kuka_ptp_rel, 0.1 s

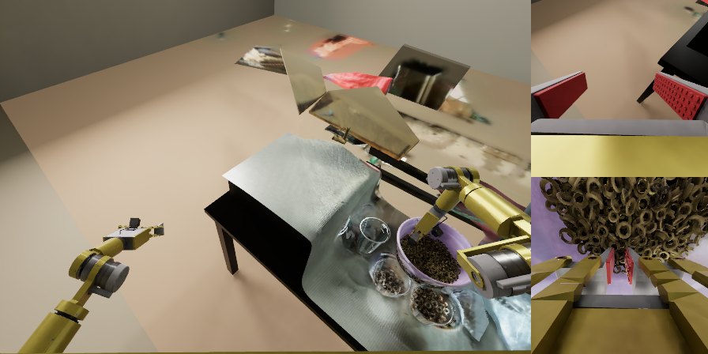R joints -51 78 -106 35 20 -72 -38, 540 -568 60, 1 0 -100, -60 80 0, 15. L joints -79 -90 106 -100 20 45 -23, 564 422 127, 73 1 -68, 0 -100 -2, 83. Torso joints 322. Base. Camera 60 0 927, 68 0 -73, -1 -100 0

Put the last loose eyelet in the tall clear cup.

R: PTP_REL {A1 -0.19, A2 -0.05, A3 0.04, A4 1.05, A5 -0.03, A6 -0.96, A7 0.06}
R: GRIP(8.7)
